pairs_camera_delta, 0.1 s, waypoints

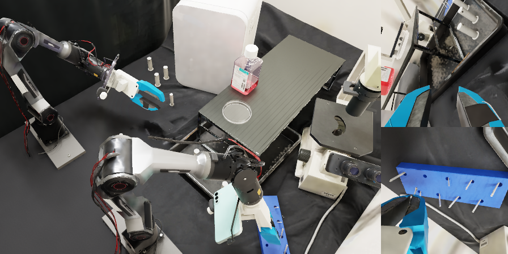R 226 302 799, 41 69 59, 6 -67 74, 2. L -111 -83 1042, 85 52 4, -47 74 49, 30. Camera 904, 0 -62 -79

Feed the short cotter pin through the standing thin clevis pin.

R: position x=+0 y=-5 z=-5 rotation rx=+0.5 ry=+0.4 rz=-0.2 grip=-2 | L: position x=+0 y=+1 z=+1 rotation rx=-0.1 ry=-0.1 rz=-0.1 grip=+1
